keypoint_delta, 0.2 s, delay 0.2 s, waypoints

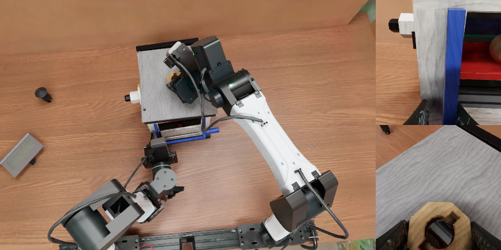R -36 658 365, -58 70 43, 63 4 78, 46. L -106 820 257, -18 12 98, 98 -2 18, 22. Camera 947, -1 94 34, 100 1 0

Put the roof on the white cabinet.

R500499493518496525458492455 L504498503502499500502498501
